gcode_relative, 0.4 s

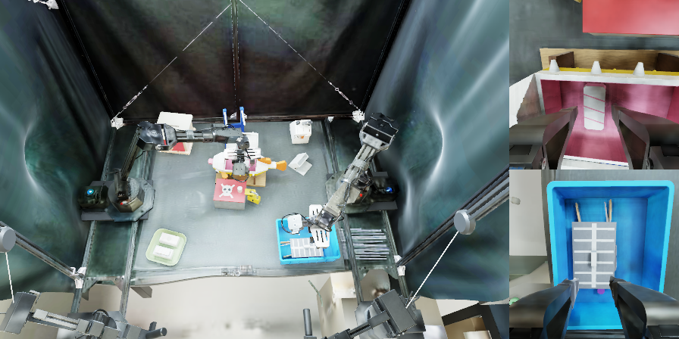R -240 -253 144, 0 17 -99, 100 2 0, 30. L 123 -26 72, -1 -12 -99, 9 99 -12, 38. Camera -690 -14 1340, 53 -3 -85, -4 -100 1

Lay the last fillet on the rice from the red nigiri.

T1 G91 G1 X0.0 Y0.0 Z0.0 A0.0 B0.0 C0.0 S29.9
T2 G91 G1 X2.7 Y-0.3 Z3.6 A-0.2 B-0.3 C0.3 S14.5
